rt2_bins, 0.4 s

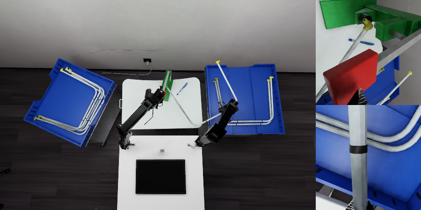R 238 -506 143, 5 -9 -99, -91 -42 -1, 13. L 357 -15 331, 45 -33 -83, 81 -25 53, 0. Camera 6 3 1712, 20 1 -98, -3 -100 -2

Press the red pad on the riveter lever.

0 132 131 125 128 128 128 255 128 128 116 128 128 128 255
